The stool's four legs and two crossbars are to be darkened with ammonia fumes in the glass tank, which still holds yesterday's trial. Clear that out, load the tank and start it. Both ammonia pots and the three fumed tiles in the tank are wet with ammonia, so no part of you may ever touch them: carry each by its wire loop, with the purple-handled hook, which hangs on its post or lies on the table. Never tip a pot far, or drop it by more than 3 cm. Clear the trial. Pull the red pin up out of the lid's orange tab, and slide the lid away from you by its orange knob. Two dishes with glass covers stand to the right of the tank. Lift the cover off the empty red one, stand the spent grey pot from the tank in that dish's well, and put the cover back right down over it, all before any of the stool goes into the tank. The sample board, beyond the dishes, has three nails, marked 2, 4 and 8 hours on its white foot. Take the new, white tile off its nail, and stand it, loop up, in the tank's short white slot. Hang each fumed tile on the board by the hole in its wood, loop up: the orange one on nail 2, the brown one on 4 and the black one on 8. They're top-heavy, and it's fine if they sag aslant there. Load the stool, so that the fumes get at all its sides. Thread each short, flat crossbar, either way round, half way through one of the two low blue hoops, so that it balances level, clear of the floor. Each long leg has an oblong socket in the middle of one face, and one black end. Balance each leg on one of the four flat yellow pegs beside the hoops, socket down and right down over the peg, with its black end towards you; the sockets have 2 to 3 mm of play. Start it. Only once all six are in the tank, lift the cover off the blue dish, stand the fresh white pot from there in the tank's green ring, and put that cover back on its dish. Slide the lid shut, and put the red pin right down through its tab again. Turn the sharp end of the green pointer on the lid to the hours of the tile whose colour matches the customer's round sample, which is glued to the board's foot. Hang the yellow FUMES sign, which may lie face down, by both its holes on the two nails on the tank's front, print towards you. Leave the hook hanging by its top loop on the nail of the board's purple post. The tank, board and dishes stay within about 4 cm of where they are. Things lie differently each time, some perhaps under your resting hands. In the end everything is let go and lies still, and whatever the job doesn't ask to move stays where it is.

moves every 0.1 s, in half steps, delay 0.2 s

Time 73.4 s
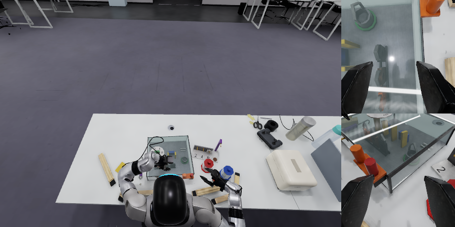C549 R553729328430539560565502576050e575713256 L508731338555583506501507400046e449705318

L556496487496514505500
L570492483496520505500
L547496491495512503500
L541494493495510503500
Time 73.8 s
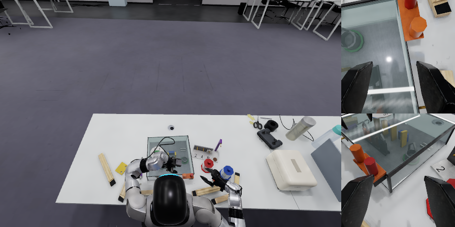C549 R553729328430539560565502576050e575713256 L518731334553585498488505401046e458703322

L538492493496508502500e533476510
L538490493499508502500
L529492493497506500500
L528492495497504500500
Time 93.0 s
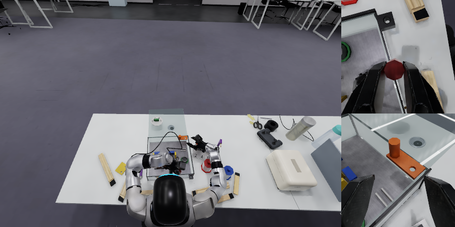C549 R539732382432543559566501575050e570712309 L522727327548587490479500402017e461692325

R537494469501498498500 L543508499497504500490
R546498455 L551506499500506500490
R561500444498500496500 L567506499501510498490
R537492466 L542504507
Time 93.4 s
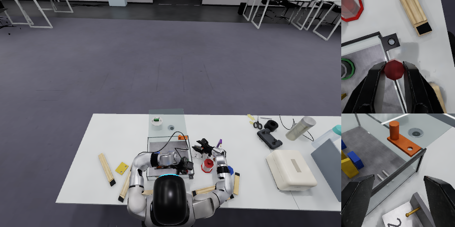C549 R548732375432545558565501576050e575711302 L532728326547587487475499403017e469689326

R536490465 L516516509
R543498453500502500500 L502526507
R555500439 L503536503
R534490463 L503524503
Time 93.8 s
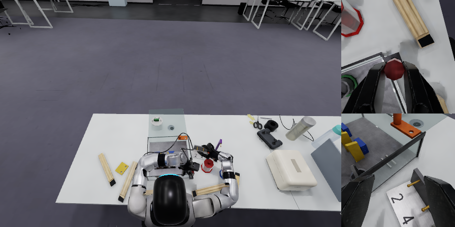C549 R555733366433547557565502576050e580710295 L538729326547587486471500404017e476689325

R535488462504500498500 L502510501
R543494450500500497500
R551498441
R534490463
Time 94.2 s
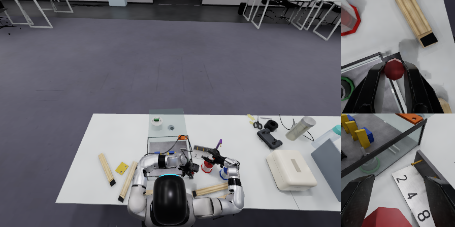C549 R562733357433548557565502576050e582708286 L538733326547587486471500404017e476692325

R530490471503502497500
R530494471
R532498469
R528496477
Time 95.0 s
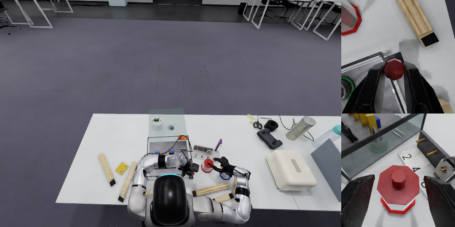C549 R571733346433548557565501576050e584706277 L538733327547587486472500404017e476692325

R520504483
R521502484
R518502489
R515504492
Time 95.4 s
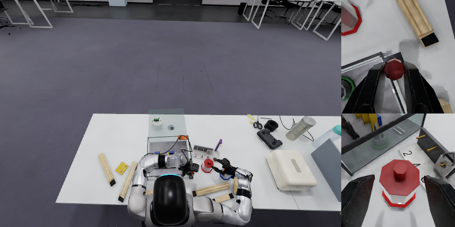C549 R573733344433549556565501576050e584705275 L538733327547587486472500404017e476692325

R512504495
R511504493
R511504493
R510504495
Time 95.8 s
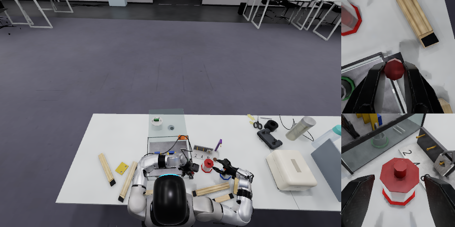C549 R573733343433549556565500576050e584705275 L538733327547587486472500404017e476692325

R507502498
R507502498
R504502498
hold
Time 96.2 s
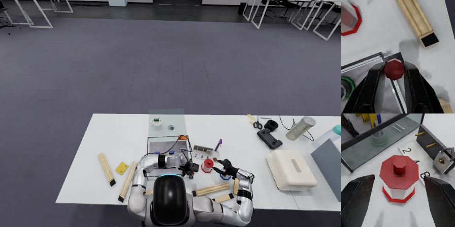C549 R574733342434550557566501576050e584705274 L538733327547587486472500404017e476692325

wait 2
L501502498498500499490
L501504498497500495490
L504504498497500492490
L504502498498500490490
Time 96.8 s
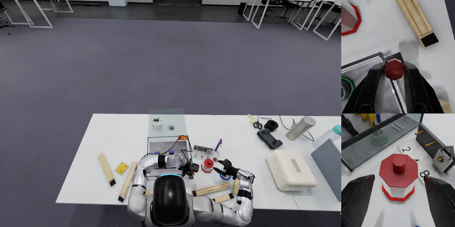C549 R575733342434550557566501575050e584705274 L538733326548587485472499404017e475692325

L503502500501502493490
L502504501
L502508501
L498512499
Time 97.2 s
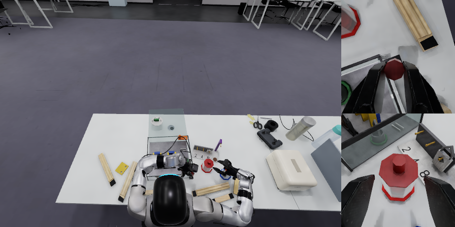C549 R575733342434550557566501575050e584705274 L539734326552584484472499404017e474695325

L498514499
L498516499
L500516500
L500500500500500500490
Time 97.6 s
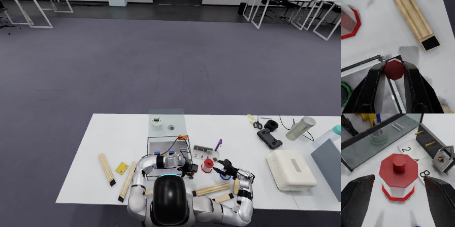C549 R575733342434550557566501575050e584705274 L539735326552584484472500404017e473696325

L500500500
L500500497
hold
hold
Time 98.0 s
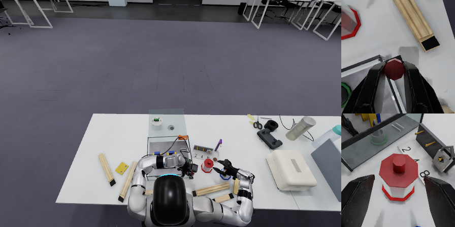C549 R575733342434550557566501575050e584705274 L539735326553584484471500404017e473696325

hold
hold
L500498497498502499490
L500494497
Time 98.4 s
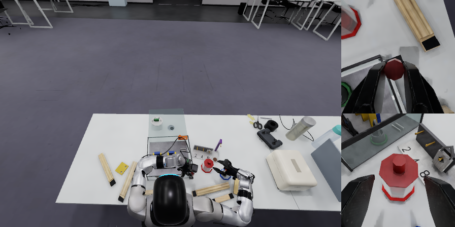C549 R575733342434550557566501575050e584705274 L539735326552584484472500404017e473696325

L500492497
L500490497
L500494500
L500500500
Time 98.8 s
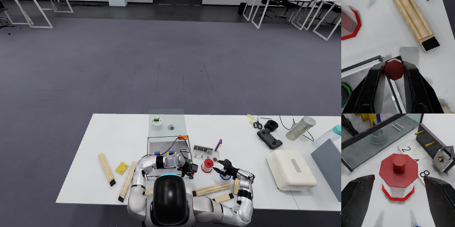C549 R575733342434550557566501575050e584705274 L539735326553583484472500404017e473696325

L498506499
L499510502
L497514500
L499516502
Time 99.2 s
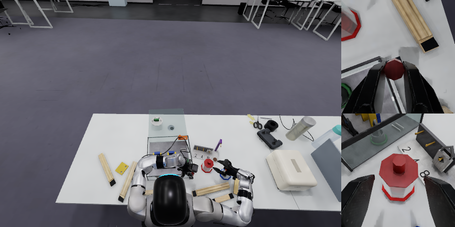C549 R575733342434550557566501575050e584705274 L539735326553583484471500404017e473696325

L496518502
L494524500
L500500500500500500490
L500500500
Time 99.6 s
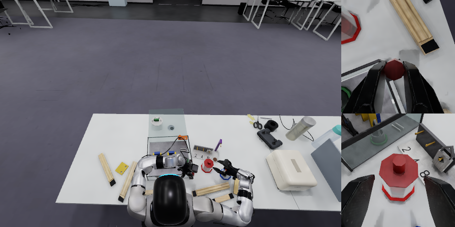C549 R575733342434550557566501575050e584705274 L540735326555582483470500405017e473696325

hold
hold
hold
L497506500
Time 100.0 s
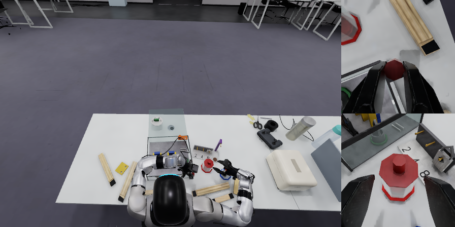C549 R575733342434550557566501575050e584705274 L540735326555582483470501405017e473696325

L497508500
L497512500
L500512500
L498512499
L497512500
L496510502
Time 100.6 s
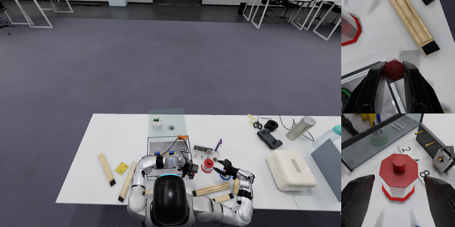C549 R575733342434550557566501575050e584705274 L541735326556581483470501405017e473697325

L496510502
L494510500
L494510500
L496510499
L496510499
L496510499
L496510499
L496510499
L496510499
L496510499
L494510500
L494510500
L494510500
L494510500
L497510500
L497510500
L496510499
L496510499
L496510499
L495510496
L494508498
L493508496
L493508496
L491508498
L492508501
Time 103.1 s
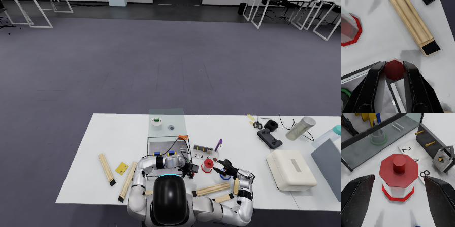C549 R575733342434550557566501575050e584705274 L541735326556582484470502405017e473697325

L492510501
L492512501
L490512502
L492512503
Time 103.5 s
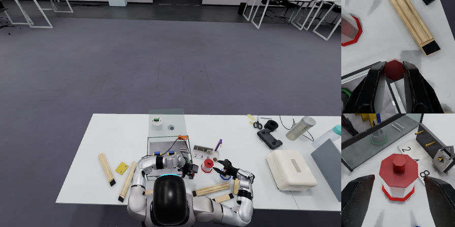C549 R575733342434550557566501575050e584705274 L541735326556581484470502405017e473697325

L492514503
L492512503
L493512502
L495512503
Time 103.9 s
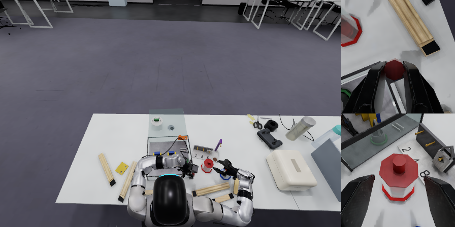C549 R575733342434550557566501575050e584705274 L541735326556581483469502405017e473697325

L496512502
L496512502
L496510502
L496508502
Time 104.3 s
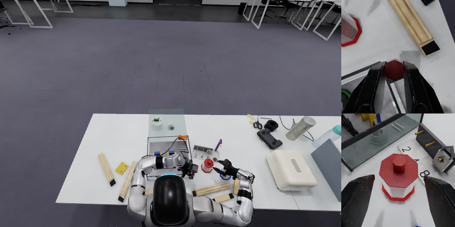C549 R575733342434550557566501575050e584705274 L541735326556581483469501405017e473697325

L496508502
L497506500
L497506500
L497506500
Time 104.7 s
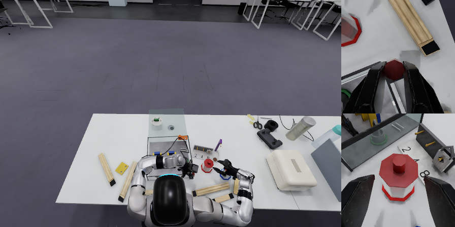C549 R575733342434550557566501575050e584705274 L541735326556581483469501405017e473697325

L496506499
L496506499
L497506497
L497506497
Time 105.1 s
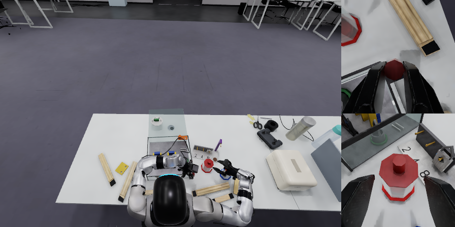C549 R575733342434550557566501575050e584705274 L541735326555582483470501405017e473697325

L495506496
L495506496
L493506496
L493506496
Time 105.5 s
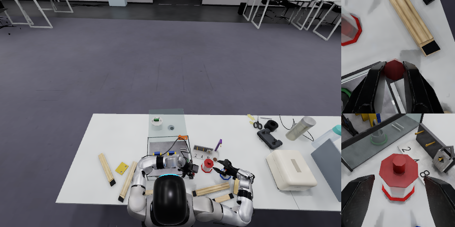C549 R575733342434550557566501575050e584705274 L541735326555582484470502405017e473697325

L493508496
L491508498
L491510498
L490510499
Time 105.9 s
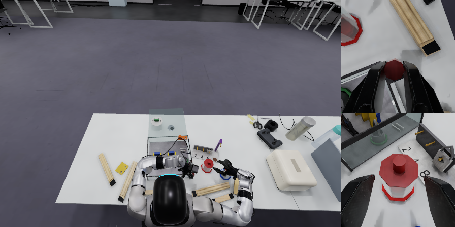C549 R575733342434550557566501575050e584705274 L541735326556582485470503405017e473697325

L490512499
L492512501
L490514502
L490514502
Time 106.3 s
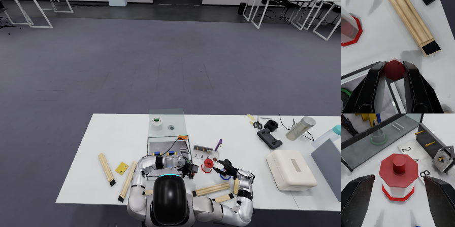C549 R575733342434550557566501575050e584705274 L541735326556581484470503405017e473697325

L490514502
L490514502
L490512502
L492512503
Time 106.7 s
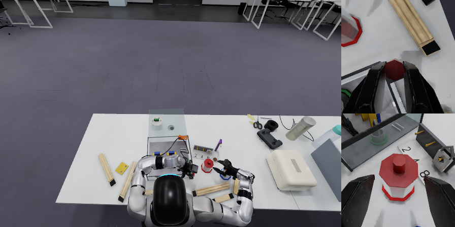C549 R575733342434550557566501575050e584705274 L540735326557581484469503405017e472697325

L493512502
L495512503
L495512503
L495512503
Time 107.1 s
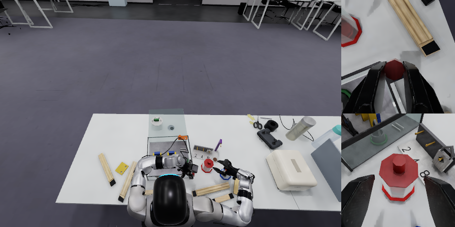C549 R575733342434550557566501575050e584705274 L540735326557581483469502405017e472697325

L496510502
L496510502
L496508502
L497508500
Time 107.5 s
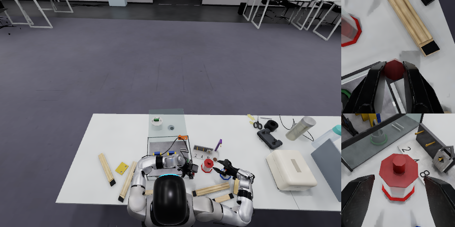C549 R575733342434550557566501575050e584705274 L541735326556581483469501405017e473697325

L497508500
L497506500
L497506500
L496506499
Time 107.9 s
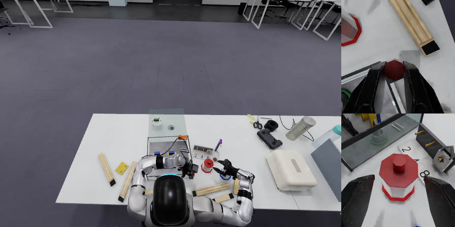C549 R575733342434550557566501575050e584705274 L541735326556581483469501405017e473697325

L496506499
L497506497
L497506497
L495506496
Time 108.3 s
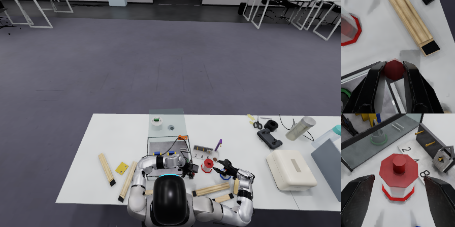C549 R575733342434550557566501575050e584705274 L541735326555582483470501405017e473697325

L495506496
L494506498
L493506496
L493508496
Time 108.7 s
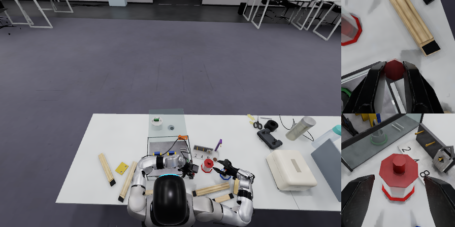C549 R575733342434550557566501575050e584705274 L541735326555582484470502405017e473697325

L491508498
L493508499
L493508499
L492510501
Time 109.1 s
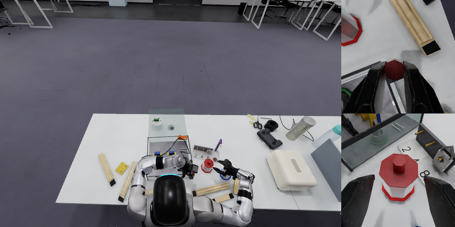C549 R575733342434550557566501575050e584705274 L541735326556581484470502405017e473697325

L492510501
L492510501
L490510502
L492510503
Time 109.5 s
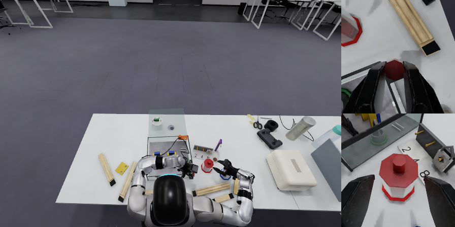C549 R575733342434550557566501575050e584705274 L541735326556581484470502405017e472697325

L492512503
L492512503
L493510502
L495510503
